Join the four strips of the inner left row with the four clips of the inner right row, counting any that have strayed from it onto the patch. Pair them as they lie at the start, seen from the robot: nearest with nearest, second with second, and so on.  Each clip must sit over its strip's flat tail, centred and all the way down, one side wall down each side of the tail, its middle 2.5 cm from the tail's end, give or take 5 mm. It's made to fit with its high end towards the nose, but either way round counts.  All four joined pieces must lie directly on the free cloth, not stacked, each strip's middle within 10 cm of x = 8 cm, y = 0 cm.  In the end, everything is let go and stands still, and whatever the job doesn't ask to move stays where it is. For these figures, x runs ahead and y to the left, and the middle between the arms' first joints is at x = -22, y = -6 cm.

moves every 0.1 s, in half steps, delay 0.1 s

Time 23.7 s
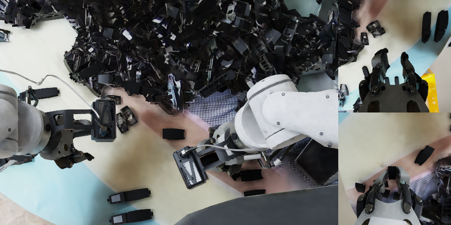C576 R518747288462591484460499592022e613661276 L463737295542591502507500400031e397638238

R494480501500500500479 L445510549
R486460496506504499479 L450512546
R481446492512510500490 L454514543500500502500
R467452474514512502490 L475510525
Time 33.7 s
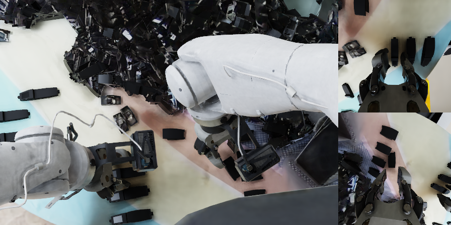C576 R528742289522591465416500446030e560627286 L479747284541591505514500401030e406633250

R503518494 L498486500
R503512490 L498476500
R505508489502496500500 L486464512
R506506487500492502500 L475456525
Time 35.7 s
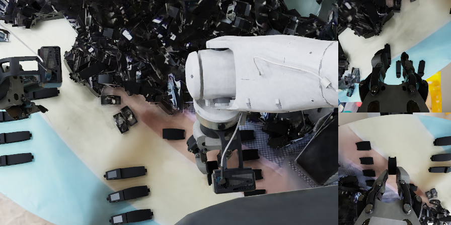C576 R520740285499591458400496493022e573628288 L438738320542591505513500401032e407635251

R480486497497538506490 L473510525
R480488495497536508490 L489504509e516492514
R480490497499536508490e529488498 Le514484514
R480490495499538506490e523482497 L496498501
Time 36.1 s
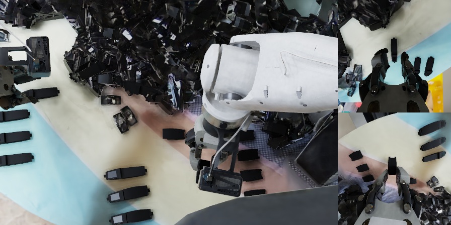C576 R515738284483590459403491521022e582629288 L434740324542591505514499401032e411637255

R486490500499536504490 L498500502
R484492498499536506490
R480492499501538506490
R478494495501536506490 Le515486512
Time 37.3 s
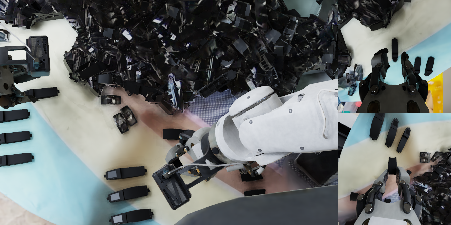C576 R503737285450586490448479583022e595631287 L434740324542590506514500401032e415634258

R491504491500520502490
R491504493500518502490e508522499
R490506499502524502490
R489506493501522504490
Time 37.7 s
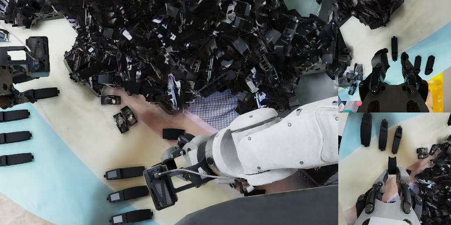C576 R500738285447585504468476591022e596635287 L433740324541591505514500401032e416633258

R489506493502522502490 Le517490512
R489508493502524502490 Le519490512
R489506491500518502490 L496502498
R495504491498508500490
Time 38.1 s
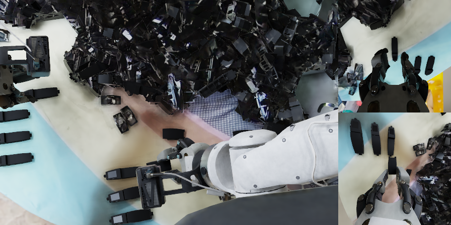C576 R498739286447584515484473595022e595640287 L434740324541591505513500401032e418632260

R497500496
hold
hold
hold
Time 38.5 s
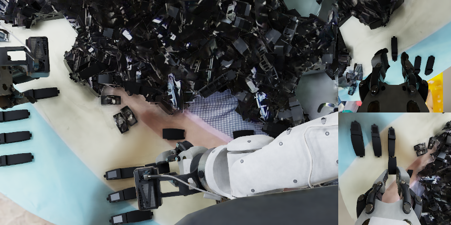C576 R497740285447584515486474595022e594641287 L433740324541591505514500401032e418632260

hold
hold
hold
R480506497
R461512493
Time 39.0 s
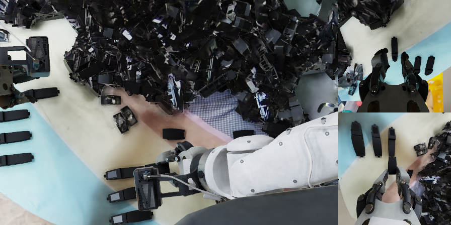C576 R496740285448584515486474596022e594641287 L434740324541591505514500401032e418631260

R455512492
R460510495
R466508498
R482506498
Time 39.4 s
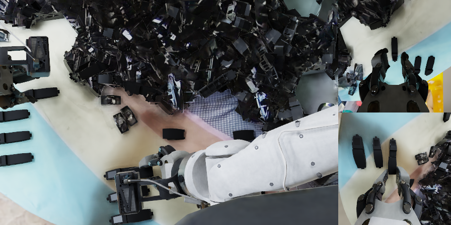C576 R488742283447584515486474596022e587644289 L434740324541591505514500401032e418631260

R490510499
R492514501
R492512501
R496508501
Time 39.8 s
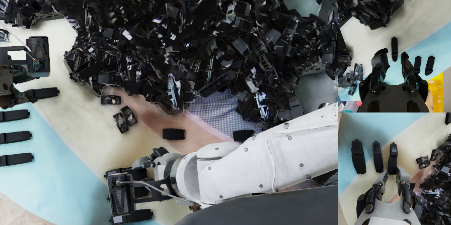C576 R486744283448584515486474596022e584646289 L434740324541591505514500401032e418631260

R499506504
R499504508
R499504510
R499504508496500499490
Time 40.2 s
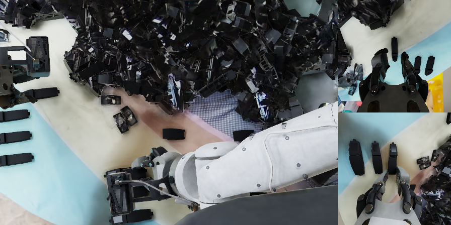C576 R486745283448584515486474596022e583647289 L434740324541591505514500401032e418631260

R499506504492500499490
R499504506482502498490e512514498
R501506506472502496490e515516496
R503508508470502496490
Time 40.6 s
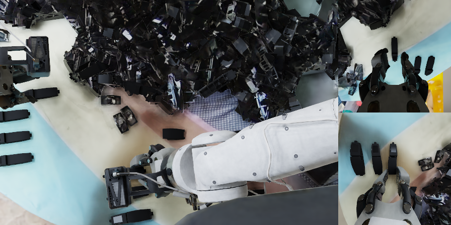C576 R485745283448585509485481597022e584648288 L434740324541591505514500401032e418631260

R505510509470502494490
R507512507484502496490
R507512507
R510512501
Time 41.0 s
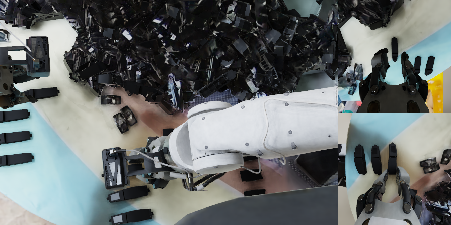C576 R484745284450586493486499599022e585649288 L434740324541591505514500401032e418631260

R508508501
R502502502
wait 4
R502500502500502500514 L500514500
R500500502500502500513 L502526500
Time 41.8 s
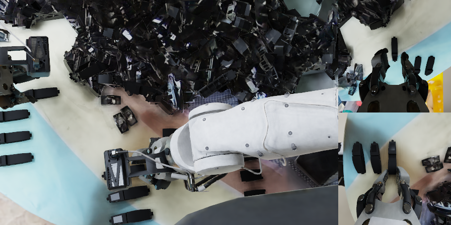C576 R485746285451587494486499599022e585650288 L434740324541591506514500401032e418632260

R500498498498500500511 L500534500
R500496498 L500530500
R500484502 L498524500
R500476502 L498518500
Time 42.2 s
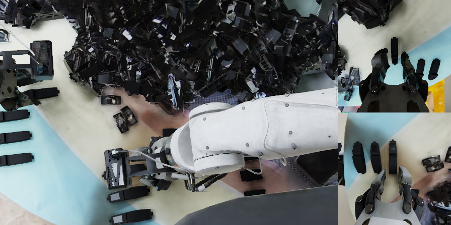C576 R486746284451587493486500599033e585649288 L434746324542591506514500401032e419636261

R507460507502502498500 L498512500500498500468
R516452514501504496500 L498508500500498500468
R531456526501506496500 L498492500500500500481e509488507
R544466536502506496500 L498480500500500500482e507474505
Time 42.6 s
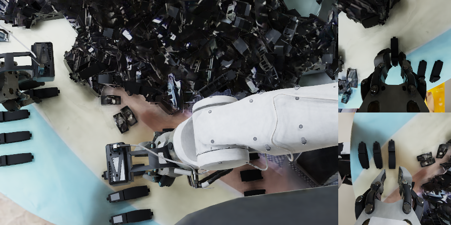C576 R488739286453588494488500599033e588645288 L434747325542591506514500401019e420637261

R553480539501506496500 L509464491500500502482
R555490539501506496500e550496488 L522454483
R557498540501506496500e548502488 L540460471
R553500539501506496500 L551472464
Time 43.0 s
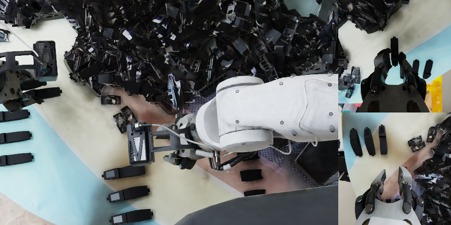C576 R499736294455589496492500600033e597642287 L437741322541591506515500401019e420628261

R553506539501506494500 L558482457
R555510541501506494500 L558486459
R553514539501506496500 L558492457
R548514536501506496500 L560494457
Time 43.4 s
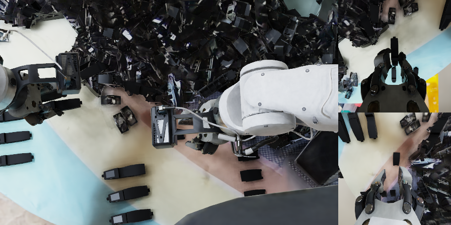C576 R509737301458591498495500600033e603641285 L449737315541591506515500401019e419619259

R527508522 L560496455
R507502509e508510497 L562498457
Re506510497 L562502457
L562504457
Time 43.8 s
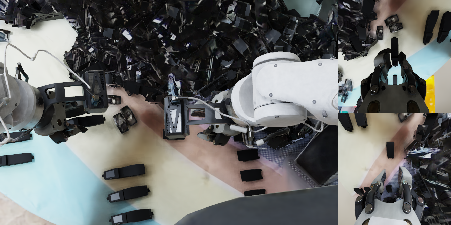C576 R514739305460591499497500600033e606642284 L461737306541591507515500401019e420615258

L562510457e500504502
L555512461e498510502
L538508471
L527514479
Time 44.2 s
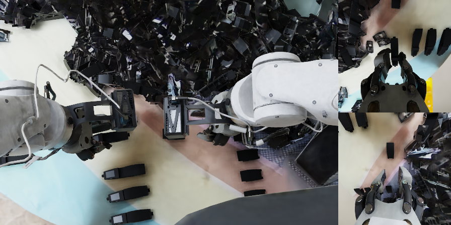C576 R514739305459591499497500600033e606642283 L472739299541591506515500401019e421615258

L524520483
L525520481
L520516484
L511510489
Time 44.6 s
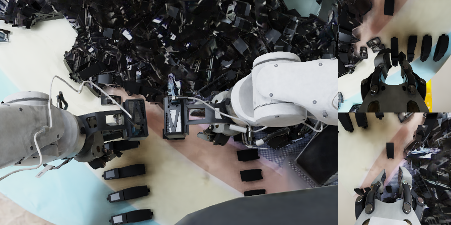C576 R514739305459591499497500600033e606642283 L476742296542591506515500401019e422617260

L505510495
L502514498
L502516500
L500514500
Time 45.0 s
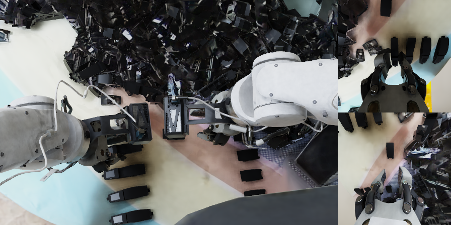C576 R514739305459591499497500600033e606642283 L477744295542591506515500401019e422618261

L500510502
L500510502
L500512502
L500508500
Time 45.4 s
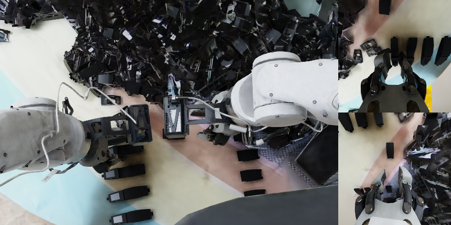C576 R514739305459591499497500600033e606642283 L477746295542591506515500401019e423620261

hold
hold
hold
L500500502500502500514
L500500502500502500514
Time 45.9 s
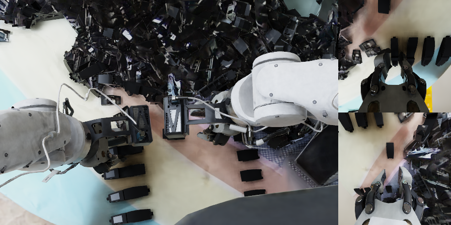C576 R514739305459591499497500600033e606642283 L477747295542591506515500401019e423621262

L500498500500500500512
L500496498
L500488500
L500478502
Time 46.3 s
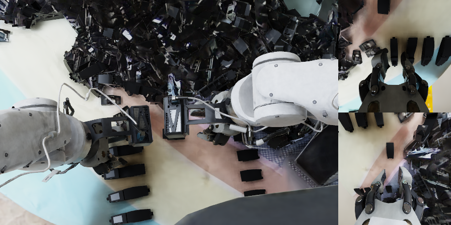C576 R514739305459591499497500600033e606642283 L477747295542591506514500401031e423620261

L488464500
L478454501
R482504496 L455460502500500500528
R465508491 L443468503500500500528
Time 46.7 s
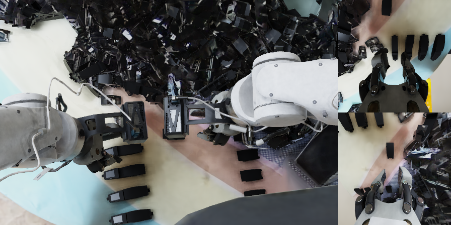C576 R514739305459591499497500600033e606642283 L476741295542591506514499401031e421616259

R449512487 L433478502500500500518
R445514489 L433482502e456494462
R447512489 L429486503e454500462
R451510490 L433488506
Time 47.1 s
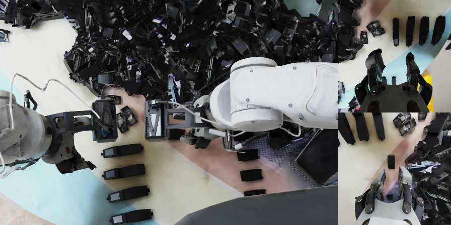C576 R505741303459591499497500600033e598645286 L462736294542591505513499401059e413612252

R472518494 L433490506
R488524497e492526499 L429492505
R498524498e498524498 L429492505
R499518496 L429492503
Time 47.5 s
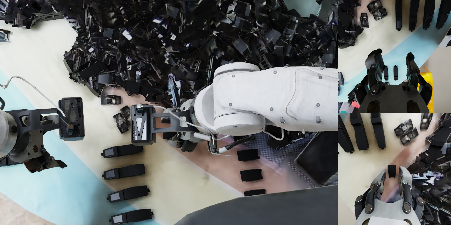C576 R500745303460591499497500600033e594648287 L449734295542590505513499401059e407612246

R498510498500500500467 L435492502e470508468
R498506498500500500467 L439492502e472510468
R498492498500500500479 L465494504
R498482498500500500479 L488498502
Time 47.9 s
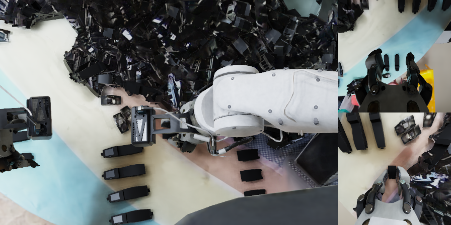C576 R500747302460592499497500600022e594650287 L437733295542591505513499401059e403613242

R492464497508496499479
R488450497517494496490
R476460485521492495490
R469478478521490495490
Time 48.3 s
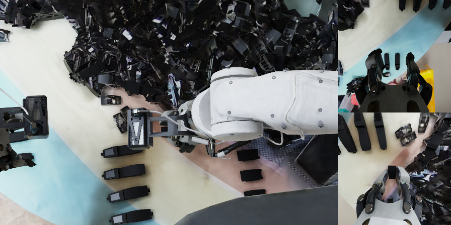C576 R499740302462592506496492600022e593646287 L436732295542591505513499401059e402613241

R470490470515490494490
R480494479511494495490
R484500484508494497490e486508502
R486504486508496499490e486510500
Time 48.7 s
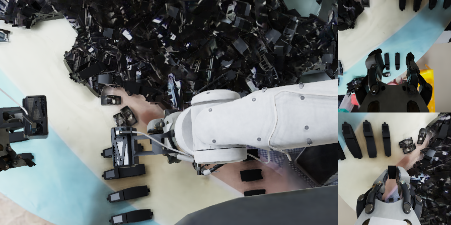C576 R494738299465593513491483598022e588644288 L436732295542591505514499401059e402613241

R484506484506496499490
R488506486506496499490
R489506489506496499490
R490506487506496499490
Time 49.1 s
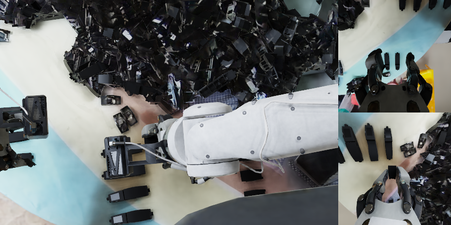C576 R491739297465592518488477596022e585645289 L436732295542591505514499401059e402613241

R490506487506496497490
R495506489
R497502494
hold
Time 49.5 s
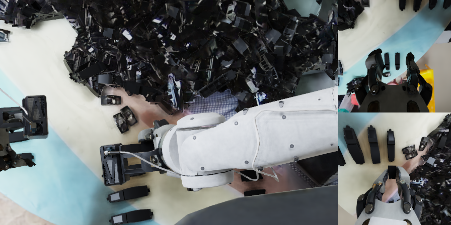C576 R490739295466592521486474595022e582646289 L436732295542591505514499401059e402613241

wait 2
R478506495
R459512493500498502490
R451512490498496502490
R459510493
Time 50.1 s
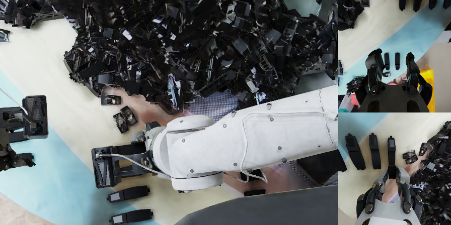C576 R485741295466592520485474595022e578647289 L436732295542591505514499401059e402613241

R466508496
R482506496
R488508497
R488512498
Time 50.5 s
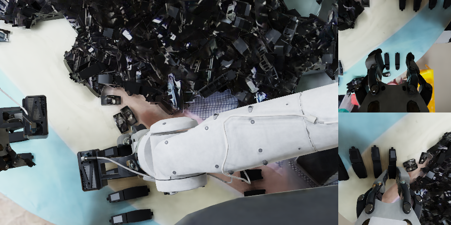C576 R480743294465592519484474595022e573649288 L436732295542591505514499401059e402613241

R490510497
R496508499
R498506502
R499506504
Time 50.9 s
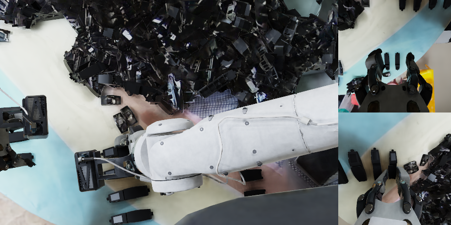C576 R479744294466592519485474595022e572650288 L436732295542591505514499401059e402613241

R497504506
R497504506496498499490
R498506504492498499490
R498504504480500499490e504516499
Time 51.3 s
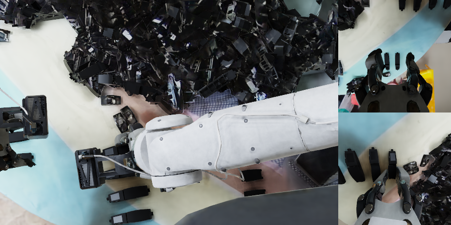C576 R479745295466592517483476596022e572651288 L436732295542591505514499401059e402613241

R498504502470500496490e502520496
R499504508470504496490
R497504508472504496490
R497502506484502498490
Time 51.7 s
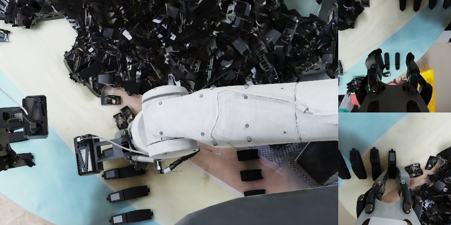C576 R479746294469595498483496598022e571654287 L436732295542591505514499401059e402613241

R497500506
hold
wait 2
R498500498500500500514
R500500498500500500511
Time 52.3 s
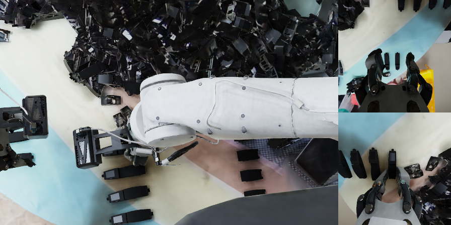C576 R478746295469595495483500599022e570655287 L436732295542591505514499401059e402613241

R500498500500500500509
R500496500
R500488500
R500478502
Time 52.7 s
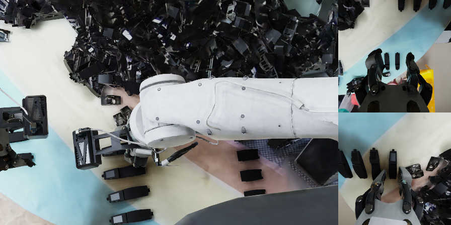C576 R478746295469595495483500599032e571654287 L436732295542591505514499401059e402613241

R504462502499500504500
R506450501501502506500
R519446496501502506529
R528446487499500508529
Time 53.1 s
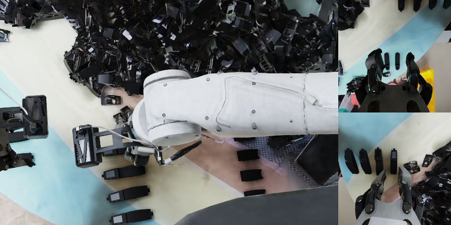C576 R479739294467594495484500599037e575651288 L436732295542591505514499401059e402613241

R536450484499502508518
R538454483499502508500
R537458482499502508500e561494494
R532460486501502508500e558496491
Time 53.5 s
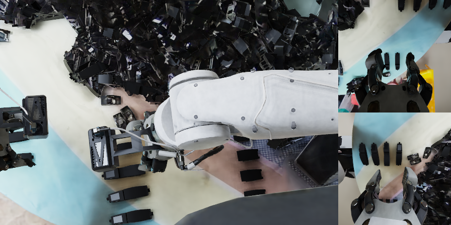C576 R486729291462592494485500599060e586647288 L436732295542591505514499401059e402613241

R519476492
R506490499
hold
hold
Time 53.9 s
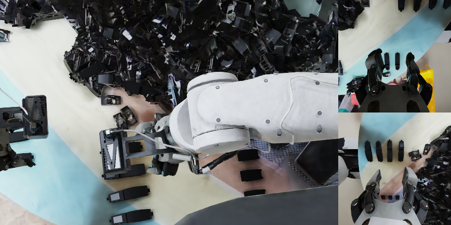C576 R489725289459591494485500599060e592646287 L436732295542591505514499401059e402613241

hold
hold
hold
hold
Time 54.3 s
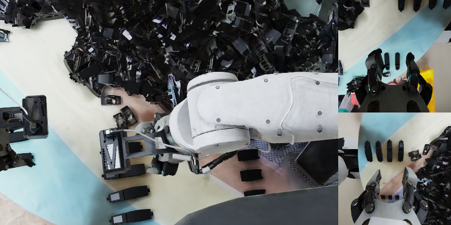C576 R489725289459591494485500599060e592646287 L436732295542591505514499401059e402613241

hold
hold
hold
hold
